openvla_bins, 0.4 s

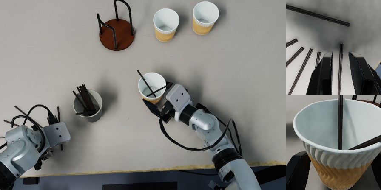R 29 -7 953, -75 -49 44, 63 -74 25, 62. L -248 146 923, 9 30 95, 43 85 -31, 19. Camera 939, 0 -32 -95

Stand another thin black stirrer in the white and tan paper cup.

128 128 128 128 128 128 185 128 128 129 128 128 127 58
